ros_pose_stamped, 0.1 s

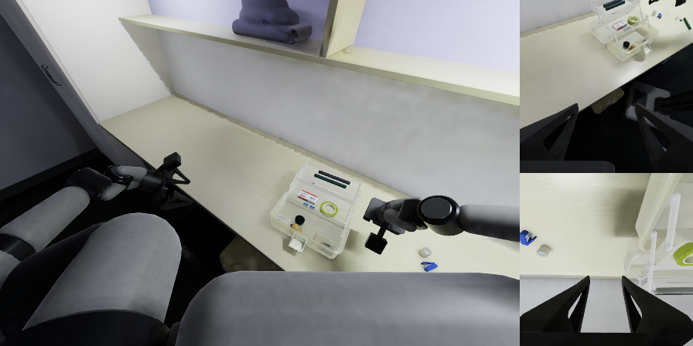R 407 -319 130, 39 -25 -89, 56 83 1, 50. L 462 292 200, 22 -71 -67, -94 -33 4, 90. Base. Camera 62 58 683, 71 1 -71, 1 -100 0
right_pose: {position: {x: 0.4074, y: -0.3190, z: 0.1304}, orientation: {x: 0.283, y: 0.929, z: -0.066, w: 0.230}}
right_gripper: {position: 0.0502}
left_pose: {position: {x: 0.4620, y: 0.2917, z: 0.2000}, orientation: {x: 0.750, y: -0.523, z: 0.319, w: 0.249}}
left_gripper: {position: 0.0895}
base: {forward: 0.0000, left: 0.0000, turn_left: 0.000}

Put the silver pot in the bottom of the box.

right_pose: {position: {x: 0.3976, y: -0.3450, z: 0.1238}, orientation: {x: 0.287, y: 0.928, z: -0.065, w: 0.230}}
right_gripper: {position: 0.0514}
left_pose: {position: {x: 0.4620, y: 0.2917, z: 0.1999}, orientation: {x: 0.750, y: -0.523, z: 0.319, w: 0.250}}
